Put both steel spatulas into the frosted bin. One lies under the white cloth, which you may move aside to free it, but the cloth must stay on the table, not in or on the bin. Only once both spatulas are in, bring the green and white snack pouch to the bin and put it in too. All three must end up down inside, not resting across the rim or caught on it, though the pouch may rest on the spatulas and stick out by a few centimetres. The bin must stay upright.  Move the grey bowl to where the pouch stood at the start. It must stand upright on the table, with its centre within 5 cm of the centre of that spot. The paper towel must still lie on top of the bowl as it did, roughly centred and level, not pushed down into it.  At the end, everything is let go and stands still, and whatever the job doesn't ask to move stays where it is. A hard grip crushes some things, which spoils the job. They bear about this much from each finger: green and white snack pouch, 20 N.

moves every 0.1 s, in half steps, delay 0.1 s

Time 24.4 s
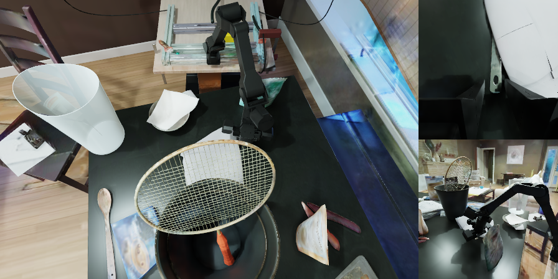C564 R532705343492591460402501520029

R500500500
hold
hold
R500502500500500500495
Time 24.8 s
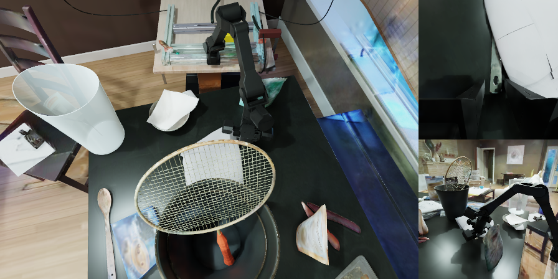C564 R532705343492591460402501520029

R502502501500500500495
R502502501500500500492
R500502500500500500492
R497500500500500500492
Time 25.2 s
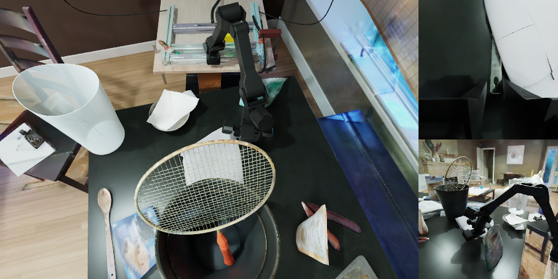C564 R532705343492591459402501521020

R502502501500500500493
R500502503500500500495
R500502500500500500495
R515476506500510500506
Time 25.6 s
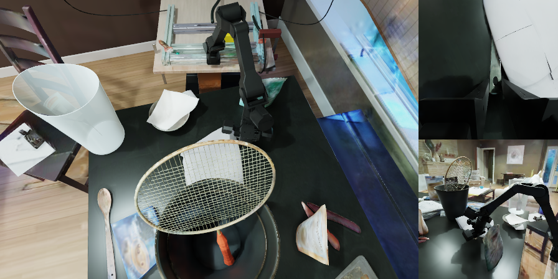C564 R532705343492591459402501521017

R533450513501522498500
R546424505500532497500
R547414498500536497500
R540420487498532499500
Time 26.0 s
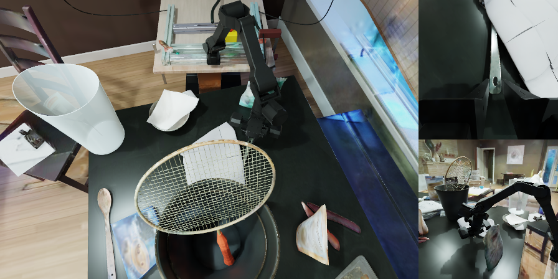C564 R539695345486592462406501535017

R534430485498528499500
R517462490498516499514
R504484495498506499513
R500498497500500500509
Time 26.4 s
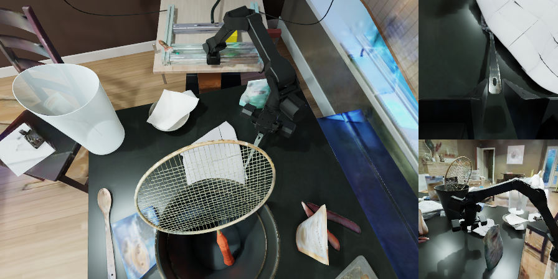C564 R545685343481592465413501550027

R500496497
R501494498
hold
hold
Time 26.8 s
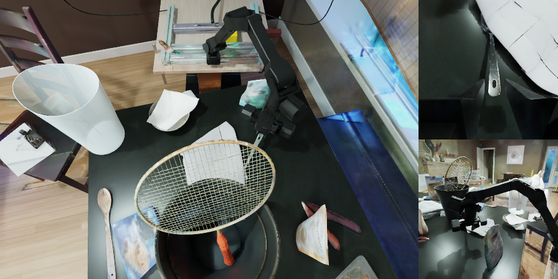C564 R544685343480592465413500550029

R500496497
R500500500
R502506504
R504508505
R504508505
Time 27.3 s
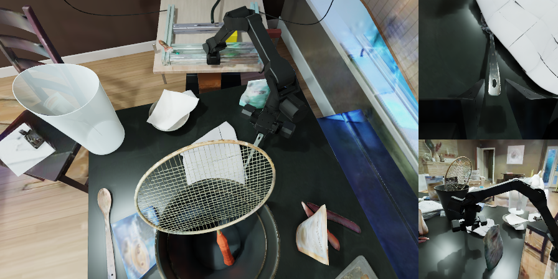C564 R545686343481592465413500549029

R502508504
R502508504
R502506504
hold
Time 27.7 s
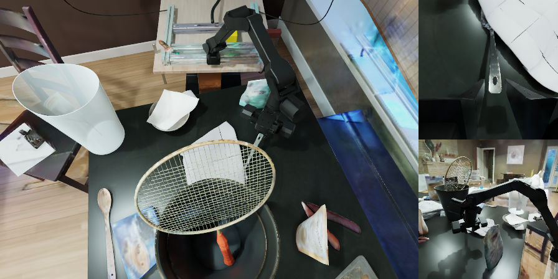C564 R545687344481592465413500549029

hold
hold
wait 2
R502508504
R504516508
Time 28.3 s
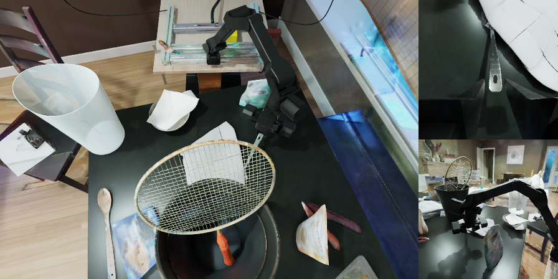C564 R545687344481592465413500549029

R505512506500500500495
R500504503500500500495
R502500501500500500493
R500500500500500500493
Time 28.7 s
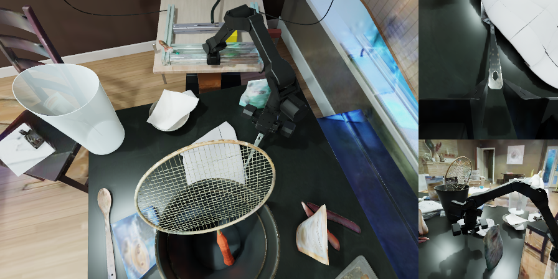C564 R546689345480592465413501550022

R500502500500500500493
R500502500500500500493
R500502500500500500495
R501498498500500500495
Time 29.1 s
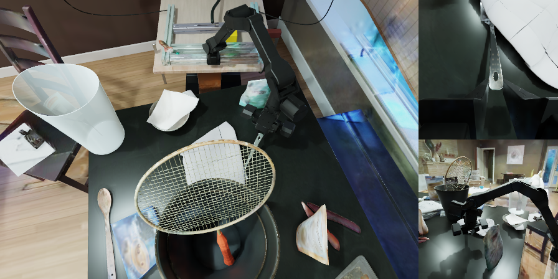C564 R546689345480592465413501550018

R501466518500496500507
R502432537499492502500
R501414546497490500500
R498414546500490500500
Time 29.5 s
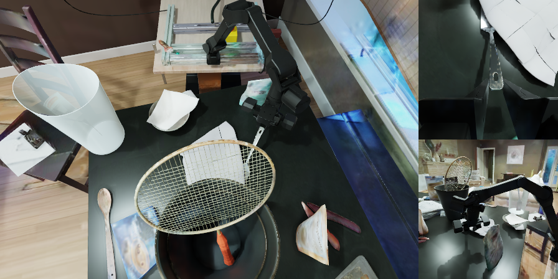C564 R546681350481591464412501547017

R498416546500488500500
R496412545497488500500
R491410541492486501500
R487406538486484502500
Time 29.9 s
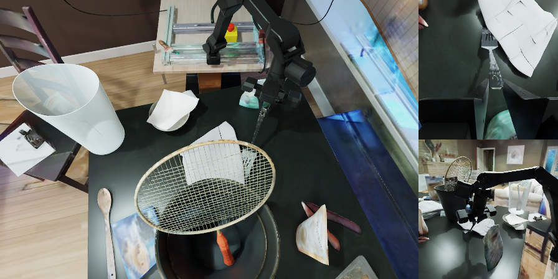C564 R546663358484591461408501540017

R480410530476480502500
R476418522470476503500
R473428512468476503500
R473434510468478503500
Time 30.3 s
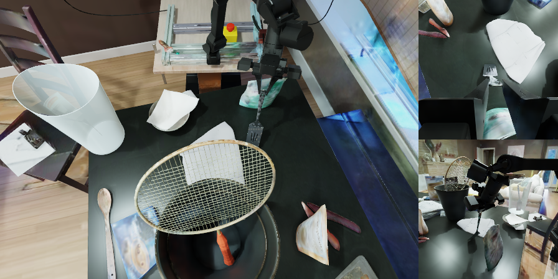C564 R542646364491583445403505525017

R473436510468478503500
R474436511466478505500
R473434510465478503500
R473434510466478502500
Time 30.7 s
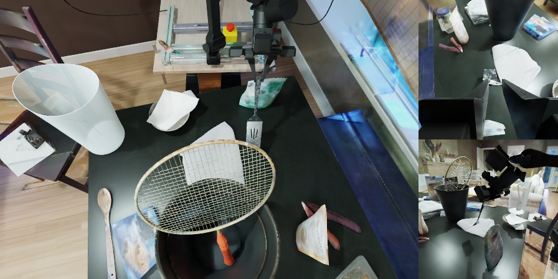C564 R536633365499568427401507507017

R474436511468478503500
R474436511466476505500
R474434511466476505500
R474434511468478503500
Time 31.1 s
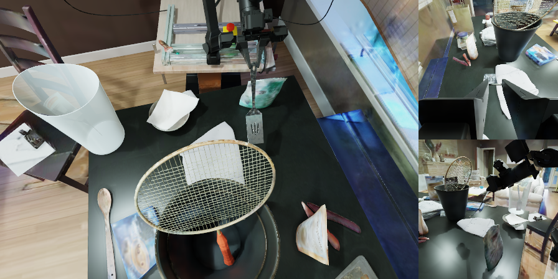C564 R531620367511550414401505490017

R476436512468478503500
R476436512466476505500
R484460508480486503500
R496486502494494501500
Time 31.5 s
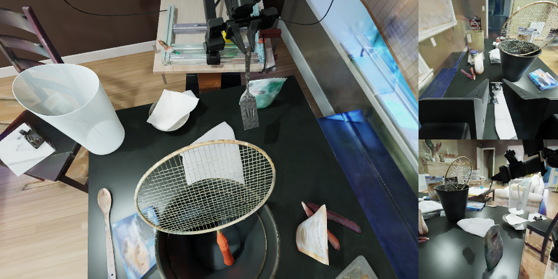C564 R526608369525531408403500474017

hold
hold
hold
hold
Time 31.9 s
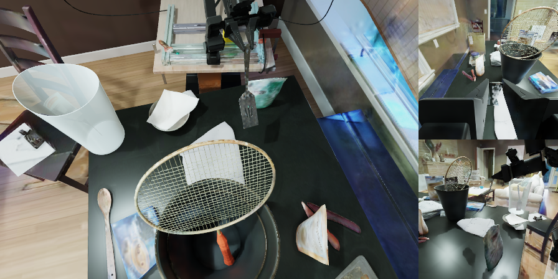C564 R526607369526530408404500473017

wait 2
R495494496498502499500
R480478483494508498500
R458456463489514494500
R433436447485520494500
R408420436482524494500
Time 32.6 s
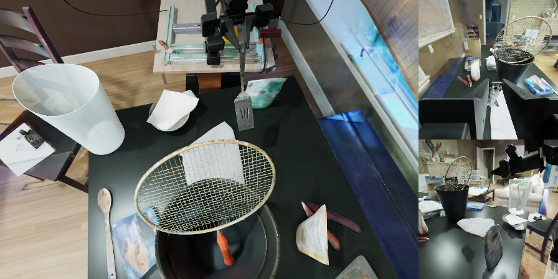C564 R520602364520524405402501480017

R382408431479530494500
R358398436474532495500
R334396445471536498500
R317396460472536501500
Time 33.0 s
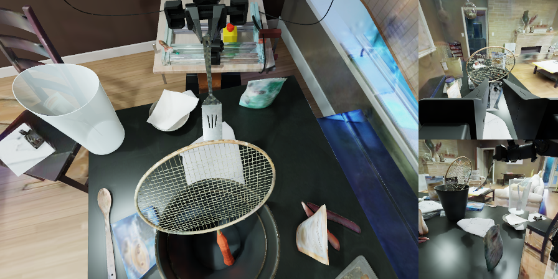C564 R495583350500508400400503500017

R306402479472538504500
R300406499471538508500
R304416520473536512500
R317428540478532513500
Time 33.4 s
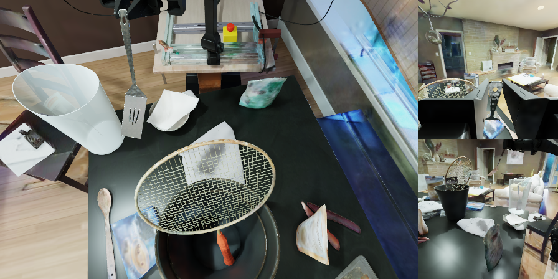C564 R455564346474488404403502526017

R332440553482530514500
R357450560485526514500
R387462557488522513500
R418472546492516511500
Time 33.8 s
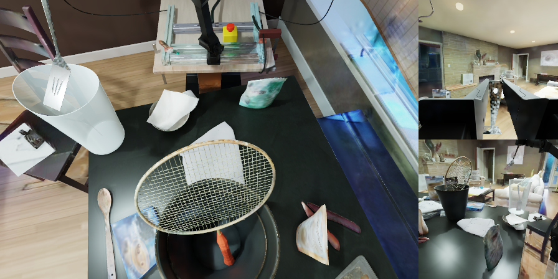C564 R422553357457473414411498545017

R454486528495508506500
R483494512
R494502501
hold
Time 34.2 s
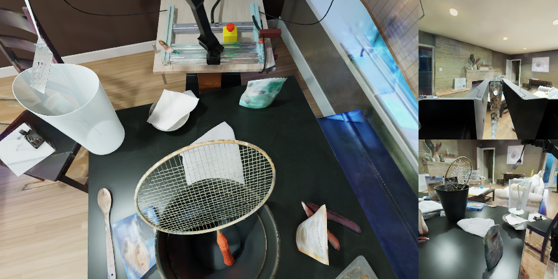C564 R414550362454469417413496549017

hold
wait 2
R478532486509504494500
R423616449529512482500
R371726415554518465500
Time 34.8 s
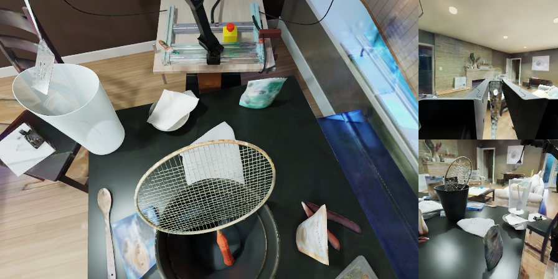C564 R411554360452473416414496551017

R406674439542514474500
R413712447550512473500
R411766453565512467500
R440696470548508476500
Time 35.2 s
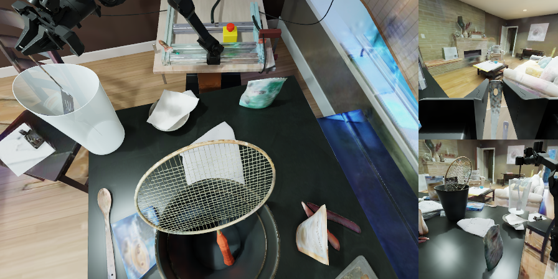C564 R392595348443512419418494557017

R459686484544504475500
R479624494531502486500
R488570499518502493500
R494532501506500495500
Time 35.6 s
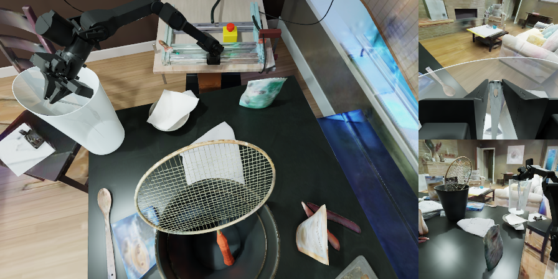C564 R384631345444544430419489557017

hold
R499494502
hold
hold
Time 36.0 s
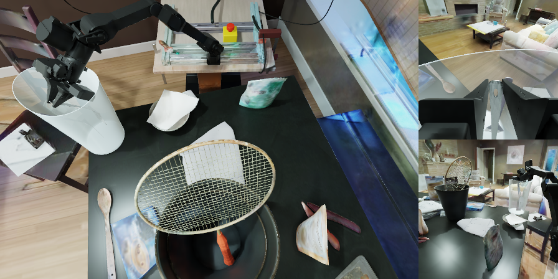C564 R384633344446546430418489556017

R499500502502502501514
R500500500499502502513
R498480493495492514509
R496454489492486527500
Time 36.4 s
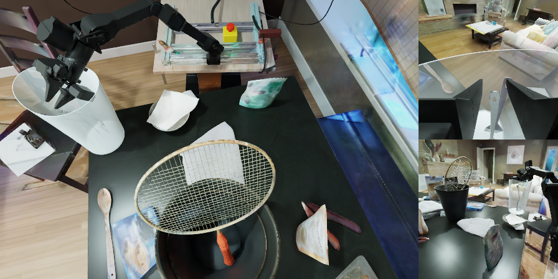C564 R384632344444544430419488557030

R497440488492482534500
R498438489491482536500
R519438494493484530530
R538432503495488526530
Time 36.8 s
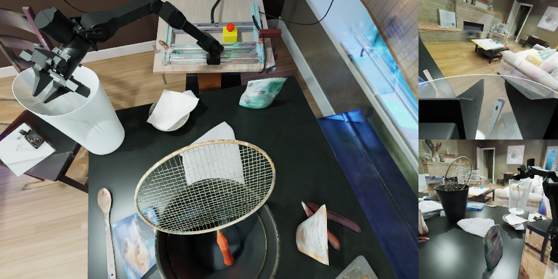C564 R383621342446528421416474548036

R567430511500492517517
R588436513504496511500
R593440520506500505500
R592442521506502505500
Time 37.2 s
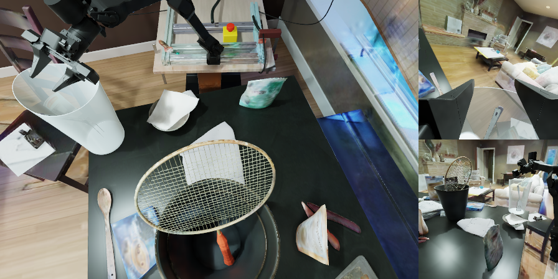C564 R396608344448522418417465543059

R592442521506500505500
R593440520505500504500
R592438521505500504500
R592440521506500505500
